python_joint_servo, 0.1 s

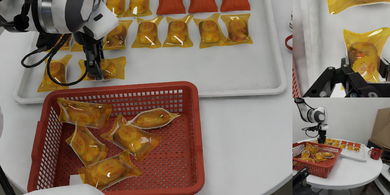R joints 30 56 -17 -95 24 147 80, 638 153 31, 0 0 -100, 98 18 0, 49. Camera -97 -209 855, 61 21 -76, 19 -97 -12
arm.servo_j([0.520, 0.986, -0.301, -1.657, 0.418, 2.570, 1.390])
arm.gripper.move(0.049)

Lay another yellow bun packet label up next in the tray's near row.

arm.servo_j([0.544, 0.908, -0.331, -1.691, 0.401, 2.516, 1.396])
arm.gripper.move(0.009)
